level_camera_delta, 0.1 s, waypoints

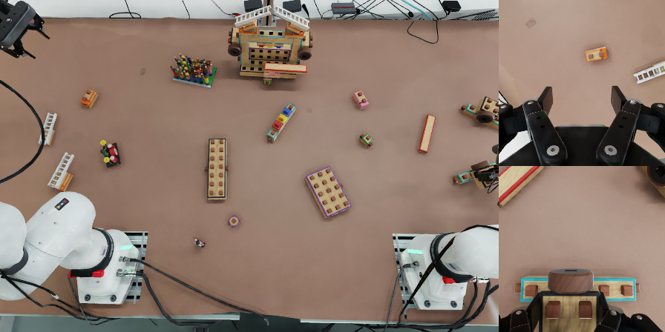R 798 975 313, 0 97 26, 94 -9 32, 64. L -642 736 638, 8 99 14, -51 16 -84, 70. Camera 1044, -1 95 33, 100 1 0

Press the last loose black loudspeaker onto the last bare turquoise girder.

R494503502501500501459 L499500500500500500501
